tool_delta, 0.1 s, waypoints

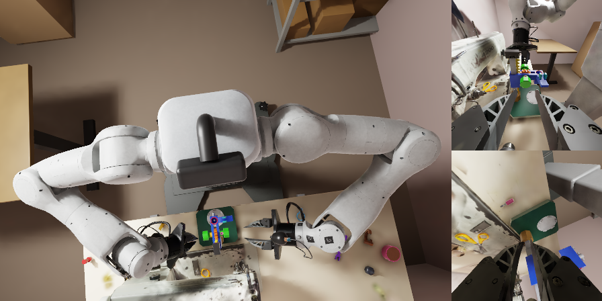R -110 955 -170, 54 84 1, 28 -19 94, 18. L 70 882 -136, -90 43 -5, -6 -2 100, 39. Camera 1047, 0 99 16, 100 0 0

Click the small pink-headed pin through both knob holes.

R520488508513514548498 L499498496501499500499
